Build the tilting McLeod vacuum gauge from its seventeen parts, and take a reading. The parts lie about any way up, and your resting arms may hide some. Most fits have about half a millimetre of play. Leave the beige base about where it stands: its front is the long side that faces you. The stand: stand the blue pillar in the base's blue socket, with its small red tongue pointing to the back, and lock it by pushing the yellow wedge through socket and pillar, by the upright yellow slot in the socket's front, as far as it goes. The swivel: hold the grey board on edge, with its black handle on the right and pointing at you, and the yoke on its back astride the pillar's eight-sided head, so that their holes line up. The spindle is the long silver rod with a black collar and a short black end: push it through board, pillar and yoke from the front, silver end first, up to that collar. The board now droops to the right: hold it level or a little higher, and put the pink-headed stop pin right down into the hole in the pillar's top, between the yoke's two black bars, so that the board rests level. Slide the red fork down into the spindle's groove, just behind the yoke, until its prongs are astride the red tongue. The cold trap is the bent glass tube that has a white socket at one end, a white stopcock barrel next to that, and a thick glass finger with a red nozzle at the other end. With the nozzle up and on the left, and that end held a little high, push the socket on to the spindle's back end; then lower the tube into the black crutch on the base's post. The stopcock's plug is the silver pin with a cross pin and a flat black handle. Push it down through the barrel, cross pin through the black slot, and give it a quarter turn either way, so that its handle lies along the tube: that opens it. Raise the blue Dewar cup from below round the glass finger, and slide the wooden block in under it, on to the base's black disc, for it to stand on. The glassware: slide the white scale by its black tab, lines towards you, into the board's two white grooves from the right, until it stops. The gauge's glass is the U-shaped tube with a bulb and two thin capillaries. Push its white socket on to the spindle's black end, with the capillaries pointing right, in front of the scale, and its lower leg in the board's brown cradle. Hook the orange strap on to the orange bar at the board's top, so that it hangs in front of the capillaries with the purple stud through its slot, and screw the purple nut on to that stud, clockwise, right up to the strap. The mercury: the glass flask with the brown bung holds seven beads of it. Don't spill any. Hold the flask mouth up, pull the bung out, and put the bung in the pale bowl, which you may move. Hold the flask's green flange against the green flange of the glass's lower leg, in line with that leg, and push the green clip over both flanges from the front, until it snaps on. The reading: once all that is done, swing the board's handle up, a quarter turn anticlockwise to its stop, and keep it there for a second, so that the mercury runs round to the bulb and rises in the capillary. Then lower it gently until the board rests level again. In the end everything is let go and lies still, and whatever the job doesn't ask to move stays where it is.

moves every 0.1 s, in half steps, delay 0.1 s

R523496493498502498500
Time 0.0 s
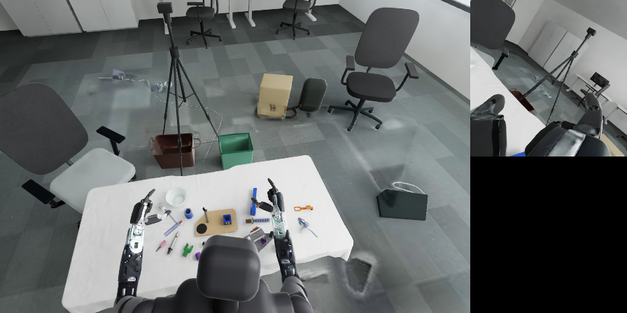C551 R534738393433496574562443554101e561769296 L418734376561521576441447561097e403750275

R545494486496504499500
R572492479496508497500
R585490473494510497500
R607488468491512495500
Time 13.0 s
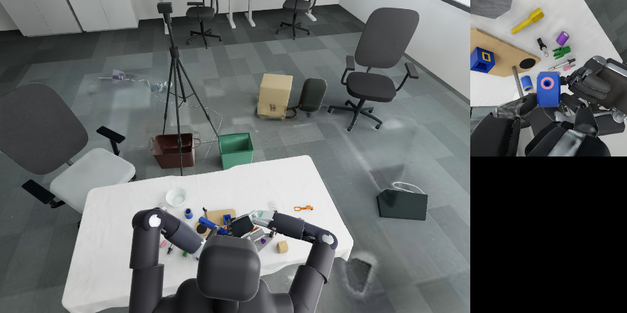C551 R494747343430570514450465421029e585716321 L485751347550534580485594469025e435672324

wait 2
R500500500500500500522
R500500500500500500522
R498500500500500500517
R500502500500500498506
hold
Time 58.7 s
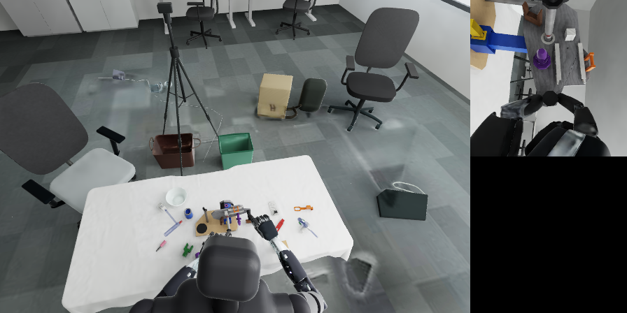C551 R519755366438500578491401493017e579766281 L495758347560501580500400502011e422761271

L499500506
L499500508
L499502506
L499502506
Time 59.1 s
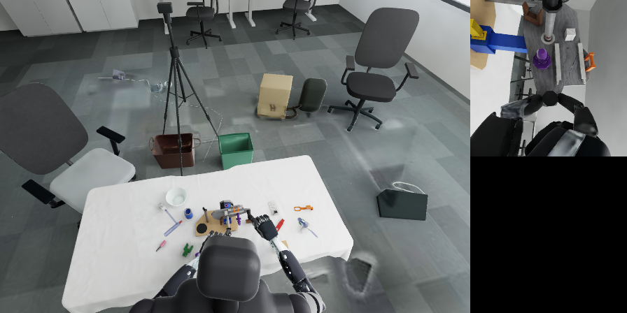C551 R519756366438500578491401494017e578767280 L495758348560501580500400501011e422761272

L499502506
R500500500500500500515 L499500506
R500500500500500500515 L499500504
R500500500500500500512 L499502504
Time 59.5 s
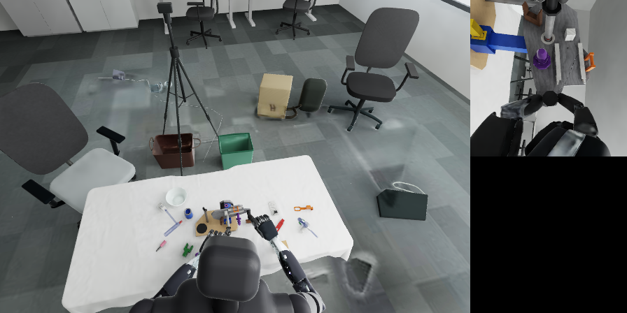C551 R519755366438500578491401493018e577767280 L495758349560501580500400501011e422761272

R500502500500500500505 L499502506
Re489508493 L499502506
Re487508494 L499502506502500502493
L499502506
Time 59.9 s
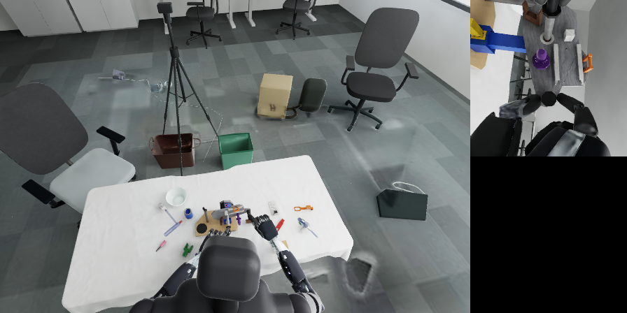C551 R519755366438500578491401493020e576768280 L495758350560501580500400501011e422761273

L499502506
L499502506
R500500500500500502500 L499502506502500500493
L497502506504498500493
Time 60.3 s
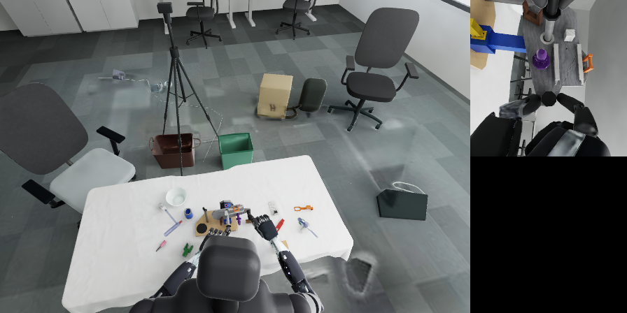C551 R519756366438500579491401493020e576768280 L495758351560500580501400500011e423761274

L497502506
R500500500500502502500 L497500506
L495500509
L495500511
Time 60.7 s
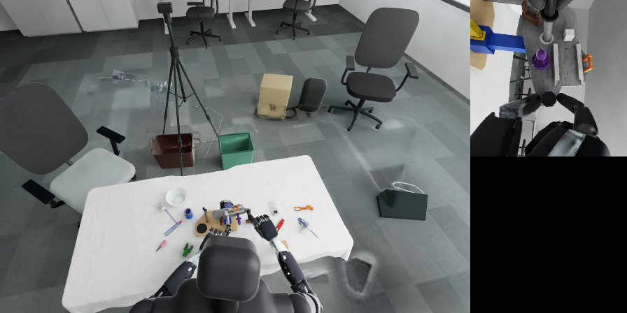C551 R519756366438500579492401493020e575769279 L495758352560499580501400498011e423761275

L497500508
R500500500502500502500e485508494 L497502508502500502493
Re485510494 L497502508
L499502504
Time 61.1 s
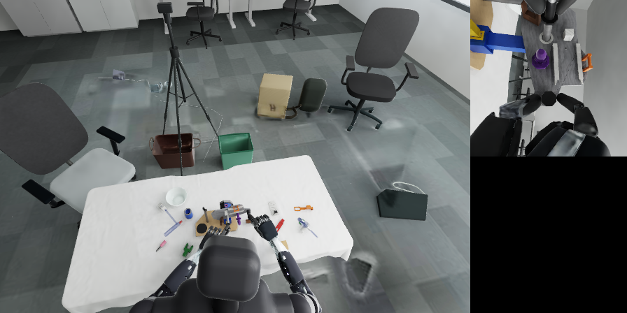C551 R519755366438498579493401492020e574769279 L494758354559499581501400498011e423761276

hold
hold
hold
L502502500498500498493
L504504498496498497493
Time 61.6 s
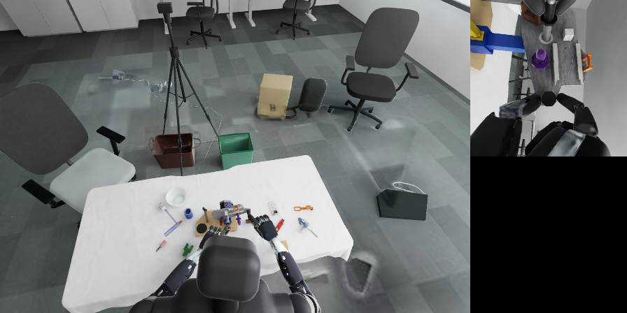C551 R519755366439498579493400493020e574770279 L494758354559499580501400497011e423761276

L504504498
L502504500498496498493
L501504506
L501504508502500500493
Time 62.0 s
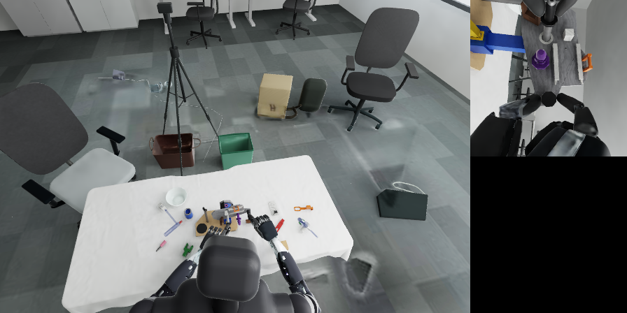C551 R519755366439498579493401492020e573770279 L495758354558499581500400498011e424761276

L499502508504500501493
L501500506
L501500506
L499498506
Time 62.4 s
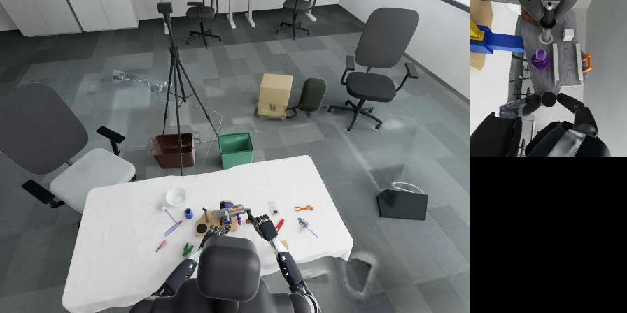C551 R519755366439498579493401492020e573770279 L495758356558498581500400497011e425761277

L499498506
L501500506
L501500506
L501500506
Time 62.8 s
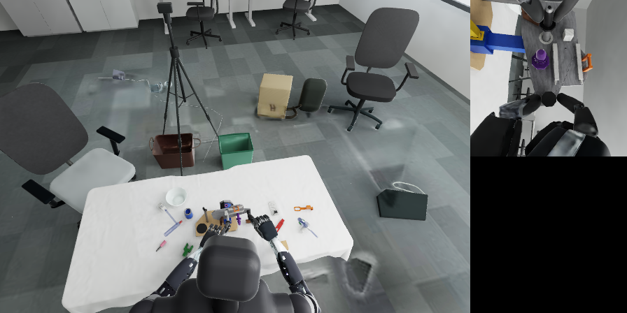C551 R519755366439498579493401492020e573770279 L494758357558497582501400496011e425761278

L499500506
L499500508
L499500510
L499500506
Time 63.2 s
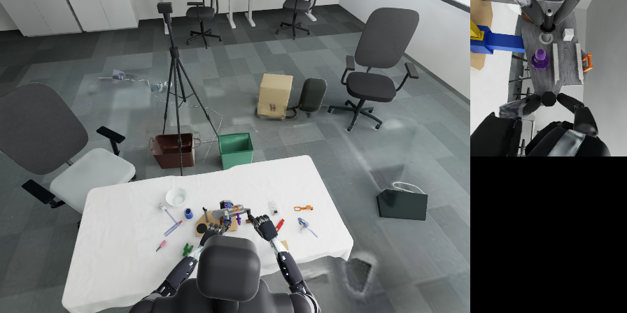C551 R519755366439498579493401492021e573770279 L494758358558497582501400496011e425761279

L499500506
L499500510
L499500508
L501500508502500500493
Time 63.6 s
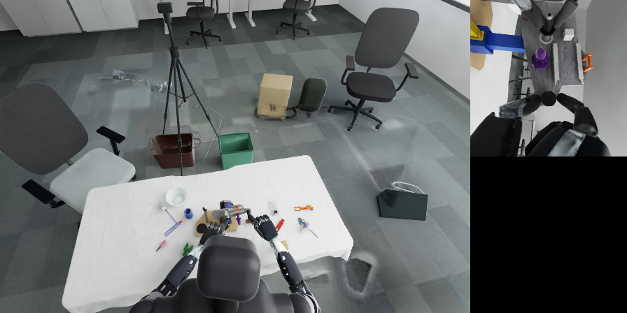C551 R519755366439498579493401492021e573770279 L494758360558497582501400496011e425761280

L499500508
L501498508
L501498508
L499498508
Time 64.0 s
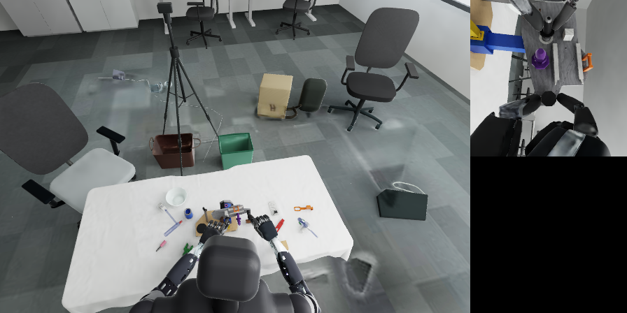C551 R519755366439498579493401492021e573770279 L494758362558497582501400496011e426760282

L499498506
L499500508
L499500510
L501500508e510504499
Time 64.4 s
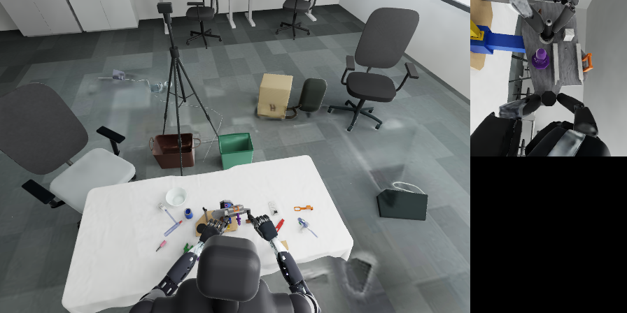C551 R519755366439498579493401492021e573770279 L493758363558497581501400495011e426760283

L501500506e510504499
L499500508
L499500508
L499498510
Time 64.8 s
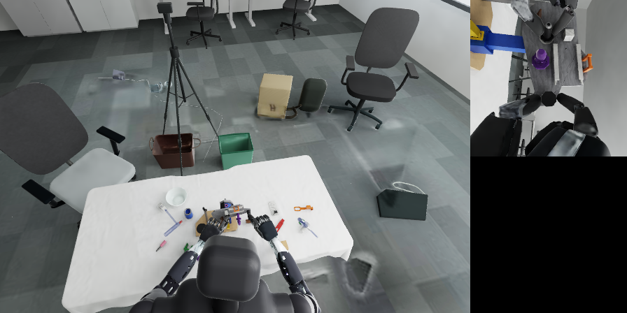C551 R519755366439498579493401492021e573770279 L493758365558497581501400495011e427760283

L499498510
L499498508
L499498506
L499498504
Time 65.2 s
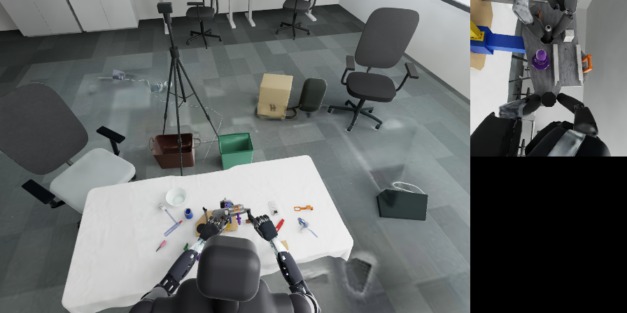C551 R519756366439498579493401492021e573770279 L493758366558497581501400495011e428760285

L500500500
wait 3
L500500500500500500524
L500500500500500500524
L500500500500500500515
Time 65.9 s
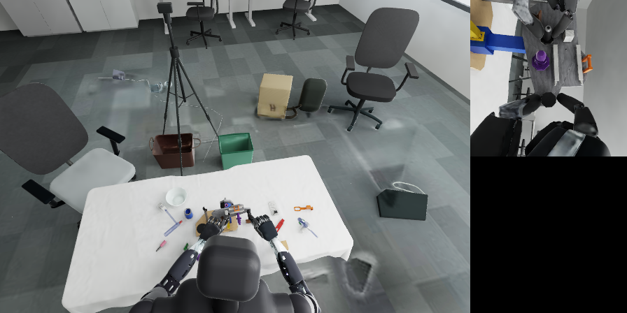C551 R519756366439498579493401492021e573770279 L493758366558497581501400496016e428760285

L500500500500500500506
L500500500500500500505
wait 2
L490500487
L480502472
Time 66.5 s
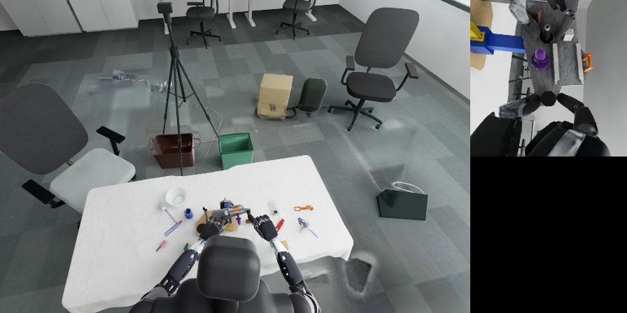C551 R519756366439498579493401492021e573770279 L493758366558496581500400495023e427760284

L469506460498500500500
L464506454494500501500
L452510468482492500500
L447514480470484500500
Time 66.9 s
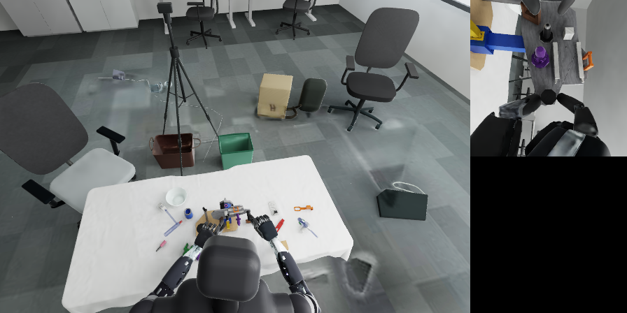C551 R519756366439498579493401492021e573770278 L487758359557499582500400499024e422761276

L440516487460478499511
L432518488453474498511
L422520490445470497508
L416522490441468495505
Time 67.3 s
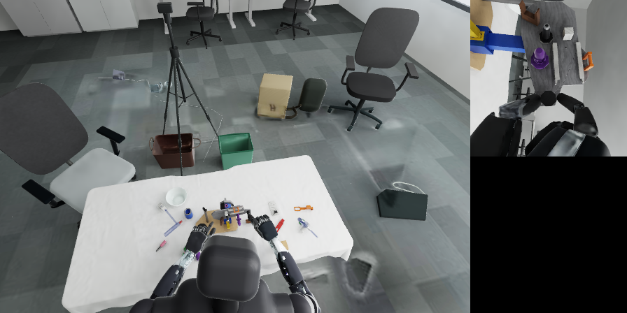C551 R519756366439498579493401492021e573770278 L474762356542526587496405531030e418760265

L414520491439468496500
L414520491439468496500
L414518493439468498500
L416518492439468498500
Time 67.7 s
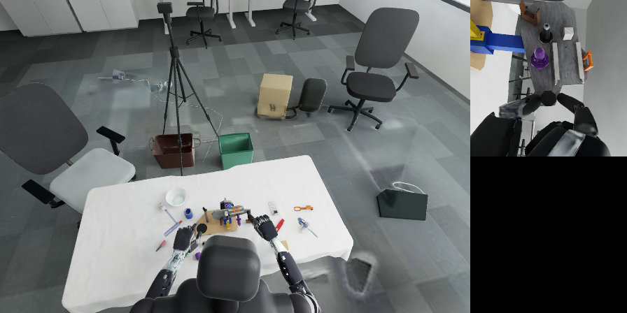C551 R519756366439498579493401492021e573770278 L456767355524564573481429568031e414758258

L417516494441466497500
L417516496441466497500
L417514496441468495500
L415516499441468497500
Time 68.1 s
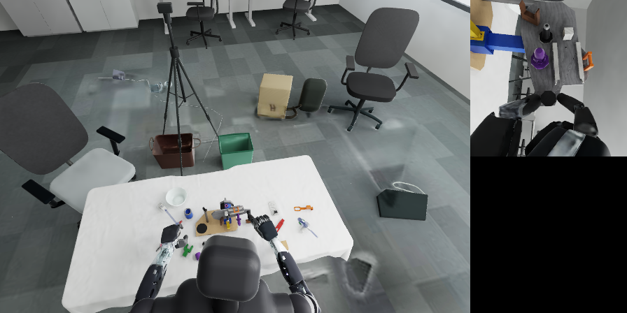C551 R519756366439498579493401492021e573770278 L438771353512591541460467585031e408754262

L415516500441468497500e374386576
L413514501442470501500e370352585
L407512500444474507500e413366575
L420508502452476506500
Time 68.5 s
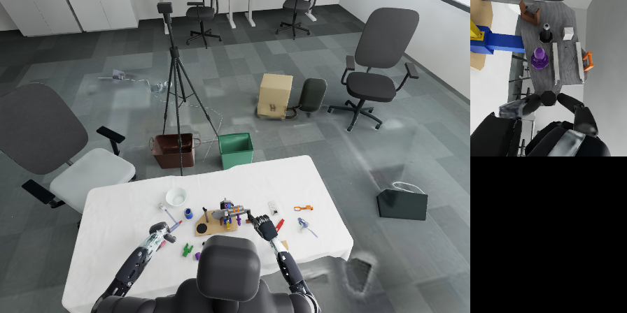C551 R519756366439498579493401492021e573770278 L423776352512599500440507579031e390737275

L440506501462480503500
L450504504470484502500
L472502503484492502500
L488498503
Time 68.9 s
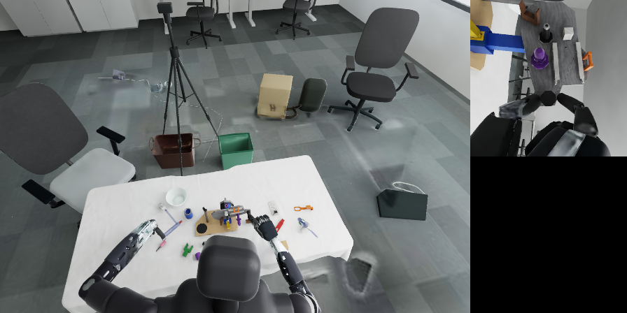C551 R519756366439498579493401492021e573770278 L412778351513596476430526566031e385722285

hold
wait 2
L501518496
L503536496
L509552491
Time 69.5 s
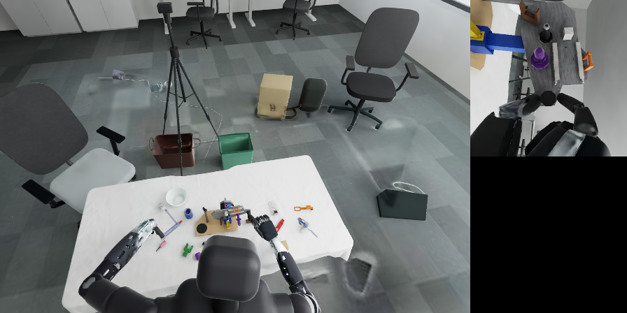C551 R519756366439498579493401492021e573770278 L411780352512596476429526566031e385722286

L509556489e506514503
L507550489e505506505
L503536494
L505528495
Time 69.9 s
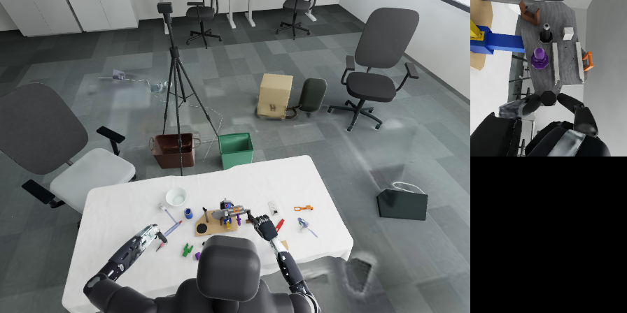C551 R519756366439498579493401492021e573770278 L412790350512596475429526566031e387725286

L505526495
L503520496
L503516496e501496506
L502510498502500500465e499492506
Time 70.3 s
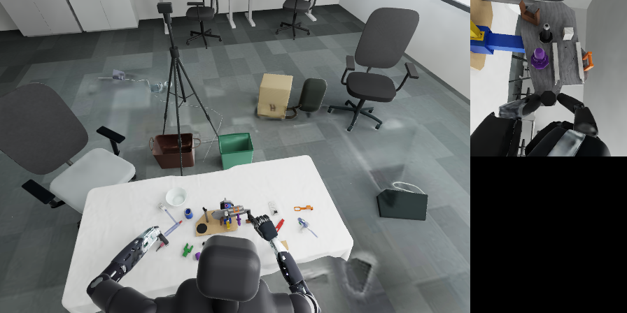C551 R519756366439498579493401492021e573770278 L412794349513596475429526566031e388727286

L498502500502502502465
L500500498500500500489
L500500498500500500490
L502500500500500500490
